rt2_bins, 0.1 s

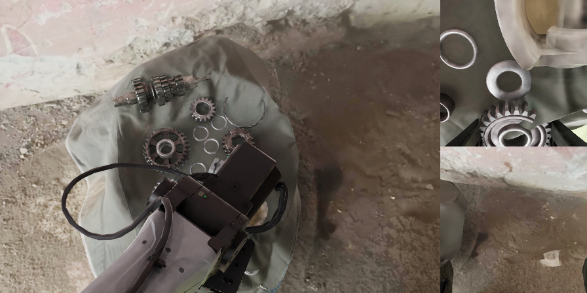R 280 -353 304, 49 0 -87, 1 -100 1, 98. L 180 51 13, -2 2 -100, -66 -75 0, 49. Camera 92 60 764, 29 -10 -95, -33 -95 0

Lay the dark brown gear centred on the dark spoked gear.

0 128 128 128 128 128 128 0 128 128 128 128 127 128 152
